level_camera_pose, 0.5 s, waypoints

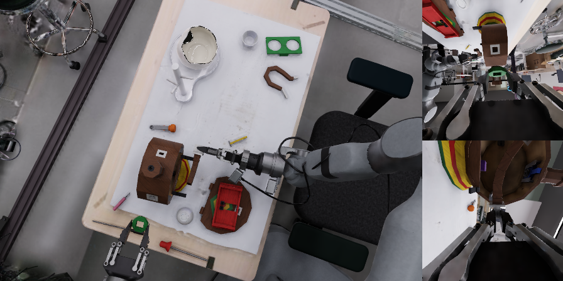R -25 921 101, -96 8 26, -11 -99 -12, 12. L -171 784 -106, 21 45 87, -97 0 24, 37. Camera 1037, 1 99 13, 100 -1 0
R494730275404508526489401488012 L457696224521545587403500524037

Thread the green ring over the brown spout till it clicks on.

R490726270403502523494402482000 L457695224521545587403500524000
